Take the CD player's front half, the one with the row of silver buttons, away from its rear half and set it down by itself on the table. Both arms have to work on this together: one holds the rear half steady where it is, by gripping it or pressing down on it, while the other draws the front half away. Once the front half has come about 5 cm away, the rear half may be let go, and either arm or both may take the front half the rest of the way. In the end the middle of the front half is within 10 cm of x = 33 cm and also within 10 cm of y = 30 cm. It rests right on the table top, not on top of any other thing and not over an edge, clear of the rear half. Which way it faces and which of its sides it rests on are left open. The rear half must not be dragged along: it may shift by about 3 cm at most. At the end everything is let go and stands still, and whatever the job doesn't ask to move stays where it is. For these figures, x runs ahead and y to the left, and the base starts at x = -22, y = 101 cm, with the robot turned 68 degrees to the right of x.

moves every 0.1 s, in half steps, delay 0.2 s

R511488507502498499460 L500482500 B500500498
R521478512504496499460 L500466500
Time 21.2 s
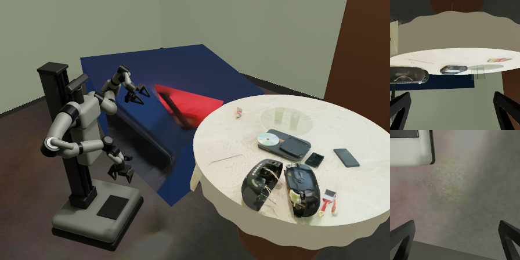C534 R396836619502600498595498469089e327749586 L423767727576561477530498595089e350785789

R543456522510492497460 L501444502
R554444532513488496460 L500436500
R561438529513488496463e528472510 L502432499
R558440532514488498479e531472511 L502432499
R562434531511488495500 L502444499
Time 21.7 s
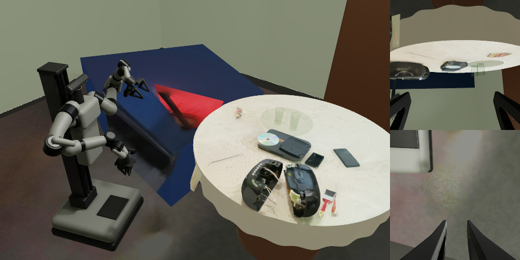C534 R404827625503600506597498475012e330748586 L422755727575562477530499595089e356778790

R561434536513488494500 L501456497
R561438534513488496500 L499466498
R561440534514488498500 L504478499
R557434537514488498500 L506476500502498506500
R558428539514488498500 L503466501
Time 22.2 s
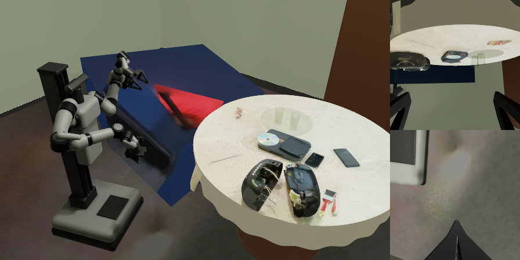C534 R420812633506598517599496485000e339744588 L422742727577559476530499595089e361769790

R555432537515488500500 L503466501
R557432537516488497500 L503464501
R557432537516488497500 L503464501
R555434537515488500500 L503464501
R556432539514488498500 L503466501
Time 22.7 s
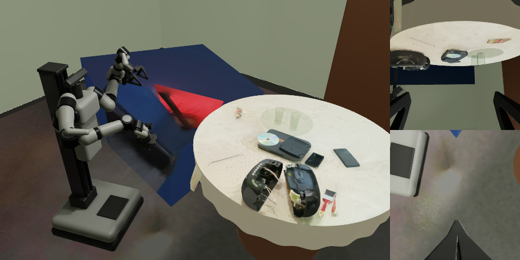C534 R435795642507595529600494495000e350740591 L422735727576560476530500595089e361761790

R558430539514488498500 L503464501
R559432536514488498500 L502462499
R559432536513488496500 L500460500
R558432539513486496500e548464540 L500460500
R557432537514486498500e550456545 L501460502
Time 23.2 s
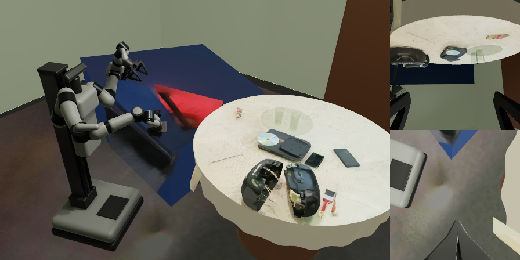C534 R450779651505591542600492504000e362736598 L422727727576561477530499595089e361753790

R559428536514488498500 L501460502
R559422540515488495500 L501458502
R554430538511488496500 L500458500
R548440533510490497500e544442560 L500458500
R535452527508492498500e531446551 L500458500
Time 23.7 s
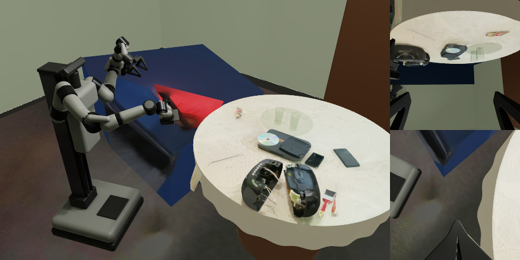C534 R465764659503585553598488514000e374729609 L422720727575562477530499595089e361745790

R525458521505494496500 L500456500
R512476513 L501456502
R504492501 L501456502
R500500494e501460502 L501454502
R501500491e499456503 L501456502
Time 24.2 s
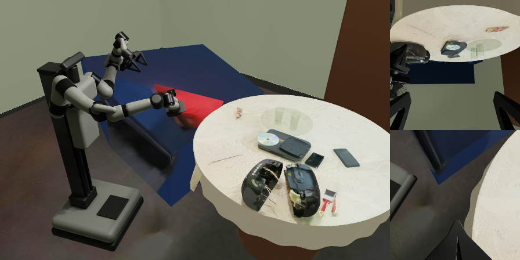C534 R472755665501582558597485519000e381720619 L422712727575562477530499595089e361737790

R500494494 L500456500
R505484494 L500458500
R501498496 L500460500
R499506498 L501462502
R499508498 L500474500
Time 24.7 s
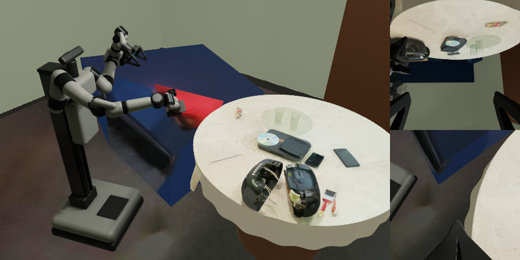C534 R472754665502582558597485518000e381713619 L422704727576561477530499595089e361729790

R499510498 L500486500
R498508501 L500494500
R498510501
R501506502
R501500502e502490506
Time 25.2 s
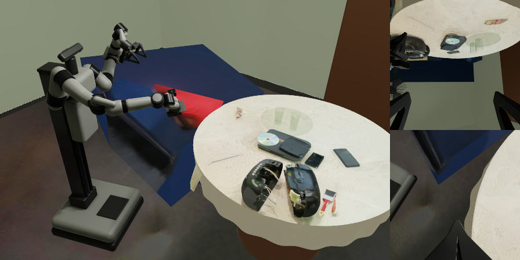C534 R472754664502582558597485518000e381711619 L422700727576561477530499595089e361725790

hold
R501492502
R501490504
R501494502
R500496500
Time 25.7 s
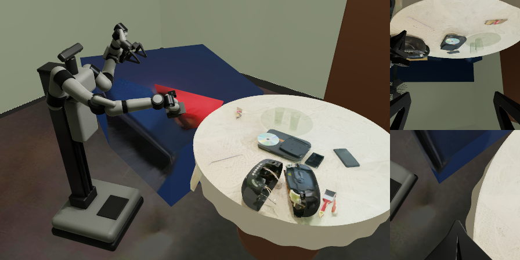C534 R472756663501582557597486518000e381710619 L423700727576561477530499595089e361725790

R501496502
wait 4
B505499499
B510499499
B515498499
B518497498
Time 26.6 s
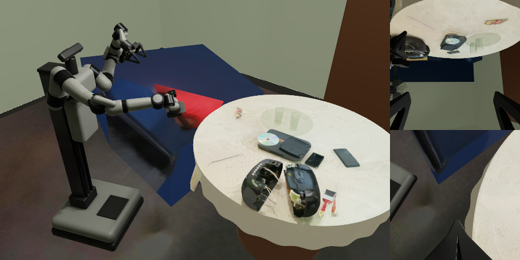C534 R472755664502582558597485518000e381710619 L423700727576561477530499595089e362725790

B519497498
B519497498
B519497498
B519497497
B519497497
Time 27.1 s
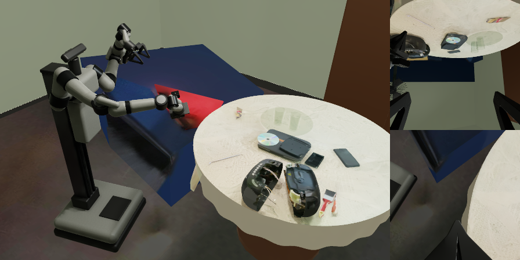C534 R477755661502582558597485518000e386710617 L428700724576561477530499595089e367725788

B519497498
B519497498
B519496498
B519496498
B519496498
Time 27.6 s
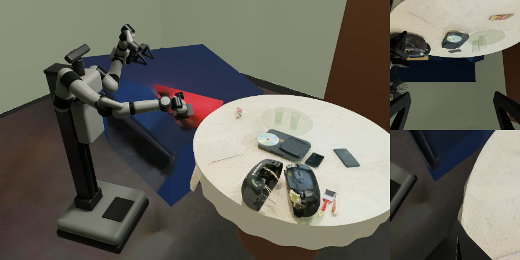C534 R483755658502582558597485517000e391710614 L434700721575561476531499595089e373725785

B519497498
B519497498
B519497498
B519497498
B519497497
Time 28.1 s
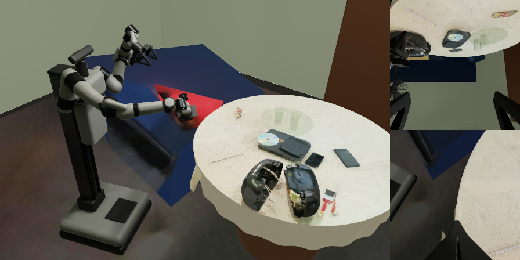C534 R488755654503582558598485516000e396710611 L440700718575561476531499595089e379725782

B519497497
B519497498
B519497498
B519497498
B519497498
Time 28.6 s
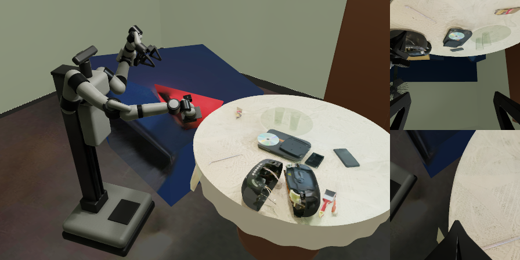C534 R494756651503582558598485516000e401710608 L445700715575561475532499595089e385725779

B519496498
B519496498
B519496498
B519497498
B520497497
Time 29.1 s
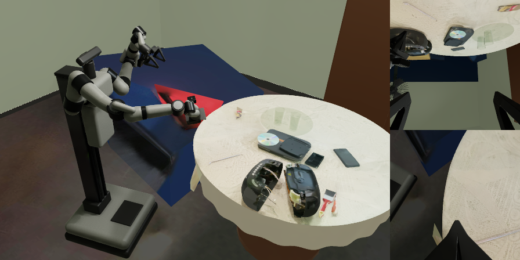C534 R499756647503582558598485515000e407710605 L451700711575561475532499595089e392725776

B520497497
B520497498
B519497498
B519497498
B519497498
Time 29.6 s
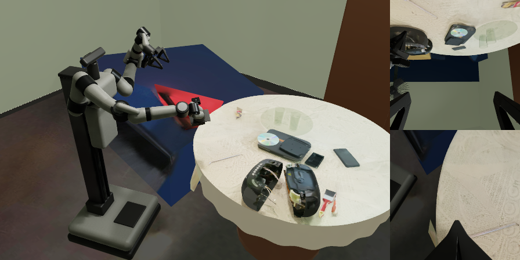C534 R505756643504582557598485515000e412710602 L457700708575561475533499594089e398725773

B519497498
B519497498
B519497498
B519497498
B519496498
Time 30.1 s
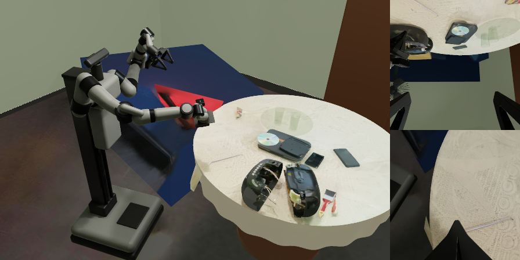C534 R510756640504582557598485514000e417710599 L463700705575561474534499594089e404725770

B519496498
B519496497
B519497497
B519497498
B519497498
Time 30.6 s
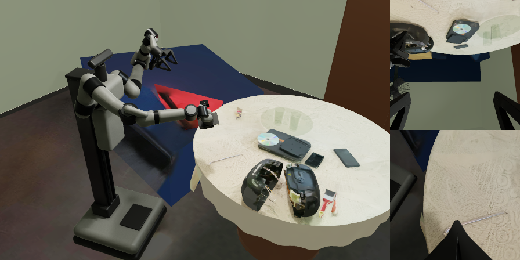C534 R515756636504582557598485514000e422710596 L469700701575561474534499594089e410725767

B519497498
B519497498
B520497498
B520497498
B520497498
